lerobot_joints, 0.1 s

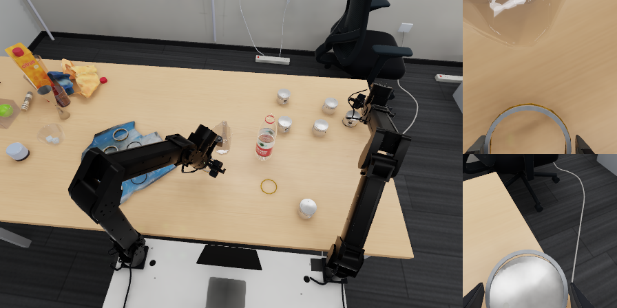R joints -16 143 117 -5 11 6, 639 -532 54, 73 -42 -55, -49 -87 1, 56. L joints -33 93 57 -28 -4 -5, 316 109 46, 38 -19 -91, -45 -89 0, 58. Camera -158 1 867, 54 3 -84, 6 -100 1
{"right_j1.pos": -15.6, "right_j2.pos": 142.5, "right_j3.pos": 117.0, "right_j4.pos": -4.6, "right_j5.pos": 10.8, "right_j6.pos": 5.9, "right_grip.pos": 64, "left_j1.pos": -32.7, "left_j2.pos": 92.7, "left_j3.pos": 57.3, "left_j4.pos": -27.6, "left_j5.pos": -3.8, "left_j6.pos": -5.4, "left_grip.pos": 66}

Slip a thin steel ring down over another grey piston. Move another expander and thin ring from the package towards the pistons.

{"right_j1.pos": -15.8, "right_j2.pos": 146.1, "right_j3.pos": 126.1, "right_j4.pos": -16.0, "right_j5.pos": 9.9, "right_j6.pos": 6.9, "right_grip.pos": 52, "left_j1.pos": -32.7, "left_j2.pos": 92.7, "left_j3.pos": 57.3, "left_j4.pos": -27.6, "left_j5.pos": -3.8, "left_j6.pos": -5.4, "left_grip.pos": 51}
